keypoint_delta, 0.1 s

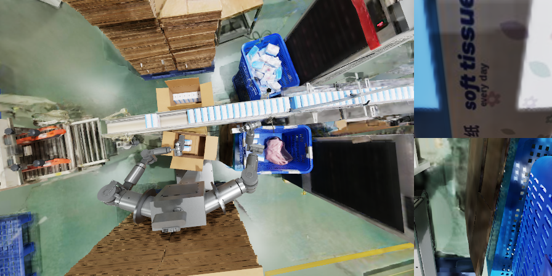R 304 1220 121, -2 100 1, 99 2 11, 77. L -271 1414 17, 0 100 8, -10 8 -99, 55. Camera 1592, 0 100 4, 100 0 0

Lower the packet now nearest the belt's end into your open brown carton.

R500500500496500499505500500 L500514500501499511499501489
